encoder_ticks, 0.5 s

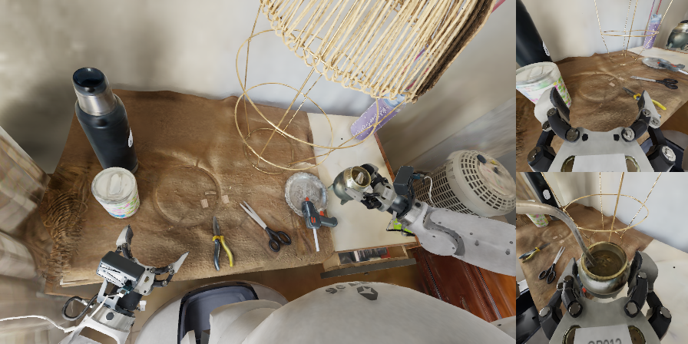R joints -107 18 56 -114 -21 -11 -39, 389 -281 166, 71 68 -21, 69 -72 0, 90. L joints 141 -66 -90 -112 82 -19 34, 283 217 115, 86 -51 4, -51 -86 0, 126. Camera 149 197 701, 41 -32 -85, -14 -95 29
833,2250,2680,747,1804,1927,1599,90,3649,1297,1022,774,2981,1834,2434,126

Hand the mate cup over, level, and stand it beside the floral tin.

819,2220,2698,644,1738,1982,1658,49,3607,1319,1073,789,3033,1773,2477,126
